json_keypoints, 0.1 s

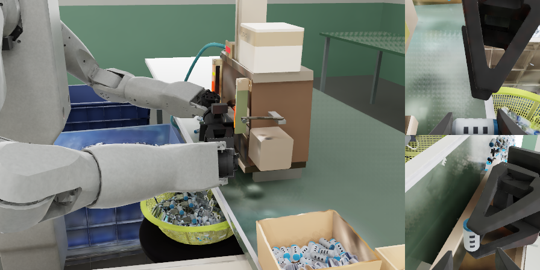R 539 -145 93, 24 91 -34, 2 35 94, 32. L 549 -109 86, -3 -92 -40, -100 3 0, 33. Camera 297 -1098 527, 18 92 -35, 98 -19 0
{"right": {"points": [510.2, -253.7, 134.4, 539.0, -153.9, 68.9, 539.9, -135.8, 117.6]}, "left": {"points": [552.9, 0.6, 134.0, 522.9, -108.6, 86.4, 575.4, -110.2, 86.2]}}

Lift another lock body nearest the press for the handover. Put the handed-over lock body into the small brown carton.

{"right": {"points": [509.8, -248.6, 131.0, 540.4, -150.0, 64.4, 541.4, -131.1, 113.9]}, "left": {"points": [551.8, 0.4, 132.5, 538.2, -109.1, 84.5, 558.2, -109.7, 84.3]}}
